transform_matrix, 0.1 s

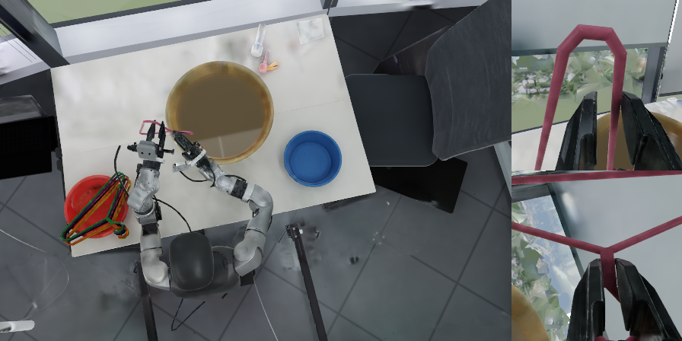R 431 12 315, 77 51 38, -23 -34 91, 11. L 425 36 438, 94 -32 9, -32 -95 -2, 17. Camera 25 -171 1478, 20 -4 -98, -20 -98 0
right matrix: -0.597 -0.227 0.770 0.431 0.790 -0.336 0.513 0.012 0.142 0.914 0.379 0.315; gripper: 0.011
left matrix: -0.094 -0.320 0.943 0.425 0.009 -0.947 -0.320 0.036 0.996 -0.022 0.091 0.438; gripper: 0.017

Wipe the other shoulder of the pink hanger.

right matrix: -0.600 -0.241 0.763 0.430 0.787 -0.348 0.509 0.013 0.143 0.906 0.398 0.319; gripper: 0.000
left matrix: -0.075 -0.306 0.949 0.430 -0.028 -0.951 -0.308 0.032 0.997 -0.049 0.063 0.405
